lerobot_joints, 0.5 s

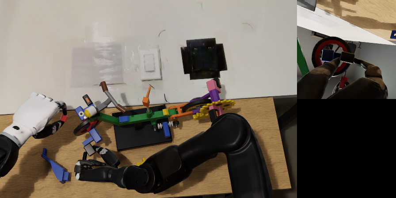R joints -86 -11 102 -13 -98 -3 28, 385 148 115, 86 33 -38, -44 86 -27, 21, tips 15 89 169, 14 129 188, 6 91 124, -8 97 116, -31 110 118. L joints -43 59 -31 -15 16 6 -30, 460 200 192, 14 -41 -90, 84 -43 32, 14, tips -11 101 162, -12 141 168, -3 110 116, 11 112 111, 35 114 109. Camera 139 15 1118, 35 -4 -94, -12 -99 0
{"right_j1.pos": -85.7, "right_j2.pos": -11.1, "right_j3.pos": 102.0, "right_j4.pos": -13.4, "right_j5.pos": -98.1, "right_j6.pos": -3.5, "right_j7.pos": 28.0, "right_grip.pos": 22, "right_thumb_x.pos": 14.7, "right_thumb_y.pos": 89.2, "right_thumb_z.pos": 168.6, "right_index_x.pos": 13.5, "right_index_y.pos": 128.6, "right_index_z.pos": 188.3, "right_middle_x.pos": 6.2, "right_middle_y.pos": 91.4, "right_middle_z.pos": 123.9, "right_ring_x.pos": -8.5, "right_ring_y.pos": 96.9, "right_ring_z.pos": 116.3, "right_little_x.pos": -30.5, "right_little_y.pos": 110.3, "right_little_z.pos": 118.3, "left_j1.pos": -43.2, "left_j2.pos": 59.4, "left_j3.pos": -31.4, "left_j4.pos": -15.1, "left_j5.pos": 16.5, "left_j6.pos": 5.8, "left_j7.pos": -29.7, "left_grip.pos": 14, "left_thumb_x.pos": -11.2, "left_thumb_y.pos": 100.6, "left_thumb_z.pos": 161.7, "left_index_x.pos": -12.1, "left_index_y.pos": 140.9, "left_index_z.pos": 168.1, "left_middle_x.pos": -3.3, "left_middle_y.pos": 110.4, "left_middle_z.pos": 115.7, "left_ring_x.pos": 10.9, "left_ring_y.pos": 112.1, "left_ring_z.pos": 111.1, "left_little_x.pos": 34.5, "left_little_y.pos": 113.6, "left_little_z.pos": 109.3}

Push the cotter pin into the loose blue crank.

{"right_j1.pos": -85.7, "right_j2.pos": -11.1, "right_j3.pos": 102.0, "right_j4.pos": -13.4, "right_j5.pos": -98.1, "right_j6.pos": -3.4, "right_j7.pos": 28.1, "right_grip.pos": 0, "right_thumb_x.pos": 14.8, "right_thumb_y.pos": 88.7, "right_thumb_z.pos": 168.8, "right_index_x.pos": 13.5, "right_index_y.pos": 128.2, "right_index_z.pos": 188.2, "right_middle_x.pos": 6.2, "right_middle_y.pos": 91.4, "right_middle_z.pos": 123.9, "right_ring_x.pos": -8.5, "right_ring_y.pos": 96.9, "right_ring_z.pos": 116.3, "right_little_x.pos": -30.5, "right_little_y.pos": 110.3, "right_little_z.pos": 118.3, "left_j1.pos": -42.3, "left_j2.pos": 55.9, "left_j3.pos": -25.9, "left_j4.pos": -10.8, "left_j5.pos": 6.3, "left_j6.pos": 5.3, "left_j7.pos": -31.4, "left_grip.pos": 0, "left_thumb_x.pos": -11.2, "left_thumb_y.pos": 100.6, "left_thumb_z.pos": 161.7, "left_index_x.pos": -12.1, "left_index_y.pos": 140.8, "left_index_z.pos": 168.0, "left_middle_x.pos": -3.3, "left_middle_y.pos": 110.4, "left_middle_z.pos": 115.7, "left_ring_x.pos": 10.9, "left_ring_y.pos": 112.1, "left_ring_z.pos": 111.1, "left_little_x.pos": 34.5, "left_little_y.pos": 113.6, "left_little_z.pos": 109.3}
